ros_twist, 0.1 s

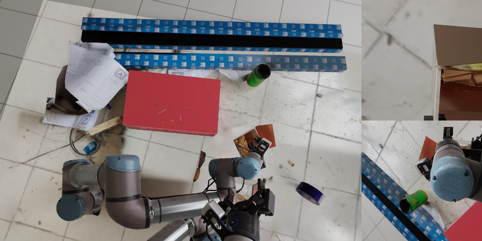R 303 -293 595, 69 -14 -71, -50 62 -60, 87. L 460 -460 168, 34 -39 -85, 76 65 1, 5. Camera 325 -96 1211, 18 4 -98, 26 -97 0

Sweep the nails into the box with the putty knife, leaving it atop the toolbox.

right_twist: {linear: {x: 0.000, y: 0.000, z: 0.000}, angular: {x: 0.00, y: 0.00, z: 0.00}}
right_gripper: {position: 0.087}
left_twist: {linear: {x: 0.013, y: 0.004, z: 0.055}, angular: {x: 0.00, y: 0.00, z: 0.00}}
left_gripper: {position: 0.000}
